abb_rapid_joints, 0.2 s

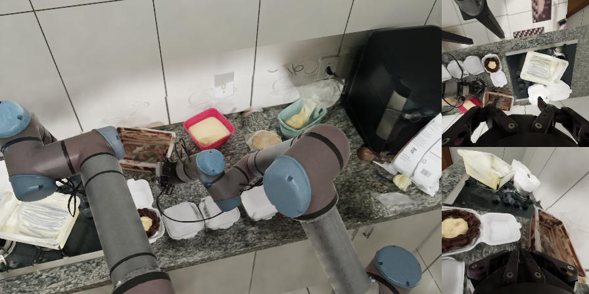R joints 123 -52 106 -188 -76 131, 513 266 66, 42 56 -71, 90 -17 40, 0. L joints 101 -107 108 -110 -97 21, 419 492 349, 33 -6 -94, 17 98 0, 88. Camera -294 231 1214, 61 -15 -78, -23 -97 0
T_ROB_R: MoveAbsJ [122.8,-51.6,106.1,-187.8,-75.6,131.3], vmax, fine, tool0;
T_ROB_R: g_MoveTo 0.3;
T_ROB_L: MoveAbsJ [101.1,-106.9,108.3,-109.7,-96.8,21.0], vmax, fine, tool0;
T_ROB_L: g_MoveTo 87.6;

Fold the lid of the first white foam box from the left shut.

T_ROB_R: MoveAbsJ [124.0,-46.4,104.8,-192.1,-77.1,132.8], vmax, fine, tool0;
T_ROB_R: g_MoveTo 0.0;
T_ROB_L: g_MoveTo 87.4;
